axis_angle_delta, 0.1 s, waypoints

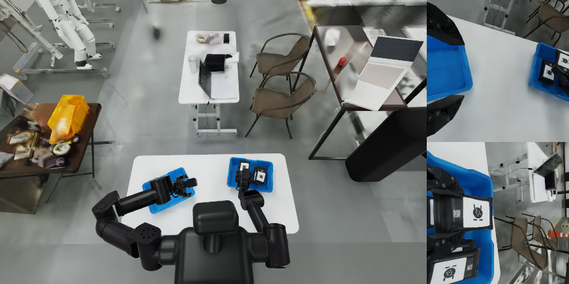R 565 -212 105, 81 -14 -57, -18 -98 -1, 59. L 424 159 228, 39 -28 -88, -92 -21 -34, 90. Camera -114 -18 1574, 54 1 -84, -1 -100 -2

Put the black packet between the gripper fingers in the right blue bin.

right position: -0.1 0.1 -3.8; rotation: -0.18 -0.78 0.60 0.4; gripper: 4.2
left position: 0.0 0.1 -0.1; rotation: -0.59 -0.25 -0.77 0.4; gripper: 9.0
